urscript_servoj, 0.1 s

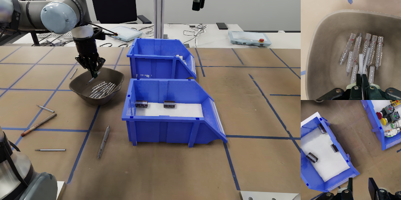R joints 103 -85 80 -86 -90 -47, 492 -126 382, 1 0 -100, 86 -50 1, 28. L joints -88 -106 -110 -54 90 19, 540 261 101, 1 0 -100, -29 -96 0, 5. Camera -68 -18 508, 74 5 -67, 5 -100 -2
servoj([1.7973, -1.4806, 1.3879, -1.4945, -1.5695, -0.8125]) # right
rq_move(175) # right
servoj([-1.5359, -1.8441, -1.9186, -0.9421, 1.5745, 0.3254]) # left
rq_move(241) # left

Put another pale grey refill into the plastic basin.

rq_move(174) # right
servoj([-1.5368, -1.8604, -1.9279, -0.9172, 1.5743, 0.3903]) # left
rq_move(255) # left
